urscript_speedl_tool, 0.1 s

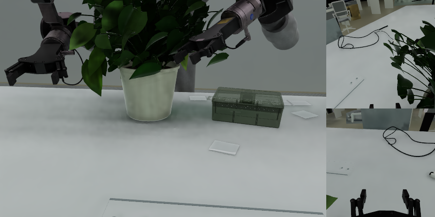R -238 112 502, 6 27 -96, -100 2 -6, 71. L 51 77 543, -70 45 -56, -56 13 82, 45. Camera 245, 0 32 95, 100 -1 0

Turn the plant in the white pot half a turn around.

speedl(in_tool([0.000, 0.000, 0.000, 0.00, 0.00, 0.00]), a=5) # right
rq_move(0) # right
speedl(in_tool([0.059, 0.125, 0.055, -0.59, -0.11, 0.34]), a=5) # left
rq_move(97) # left
